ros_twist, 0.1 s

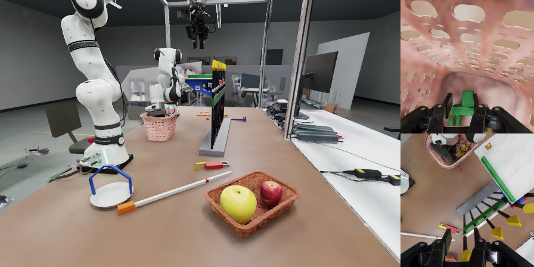R 395 -264 574, 3 4 -100, 63 78 5, 40. L 118 -133 32, 16 -23 -96, -97 -22 -11, 38. Camera 556 -1301 454, -14 94 -32, 99 14 0

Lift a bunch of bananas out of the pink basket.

right_twist: {linear: {x: 0.000, y: 0.000, z: 0.000}, angular: {x: 0.00, y: 0.00, z: 0.00}}
right_gripper: {position: 0.040}
left_twist: {linear: {x: 0.000, y: 0.000, z: 0.000}, angular: {x: 0.00, y: 0.00, z: 0.00}}
left_gripper: {position: 0.038}
